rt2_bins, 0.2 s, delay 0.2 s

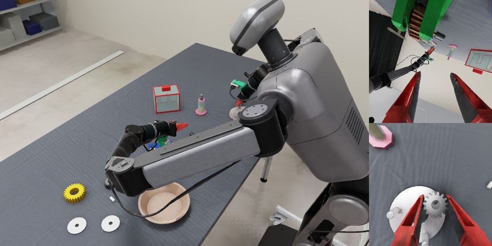R 297 -387 53, 47 -13 -87, -2 -99 14, 42. L 379 48 164, -20 -93 -32, 95 -10 -30, 55. Camera -140 808 906, 42 -66 -63, -84 -54 0

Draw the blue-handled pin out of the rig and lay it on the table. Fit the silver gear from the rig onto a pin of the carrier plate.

0 128 128 128 128 128 128 255 128 128 128 128 128 128 98
